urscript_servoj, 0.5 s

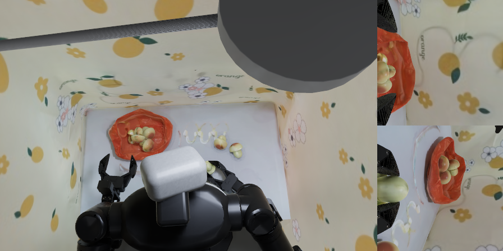R joints 49 -25 4 -103 -3 -32 27, 212 -133 73, 68 69 -27, 72 -69 7, 42. L joints 73 7 8 -148 9 -4 -5, 269 236 232, 96 -12 -26, -13 -99 -1, 92. Camera 6 -47 1377, 30 -1 -95, -7 -100 -1
servoj([0.8518, -0.4442, 0.0619, -1.8029, -0.0448, -0.5643, 0.4716]) # right
rq_move(140) # right
servoj([1.2749, 0.1139, 0.1412, -2.5864, 0.1505, -0.0644, -0.0850]) # left
rq_move(0) # left

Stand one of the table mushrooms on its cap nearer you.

servoj([0.7424, -0.4274, 0.1224, -1.5949, -0.1351, -0.7086, 0.5527]) # right
rq_move(182) # right
